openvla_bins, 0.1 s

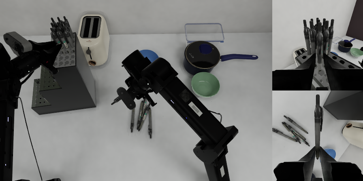R -8 -7 786, -27 16 95, -58 -82 -2, 9. L -252 -145 677, 61 -60 51, 78 55 -29, 18. Camera 902, -1 -44 -90

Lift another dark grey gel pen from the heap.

130 128 122 125 126 142 0 126 133 121 128 128 128 75
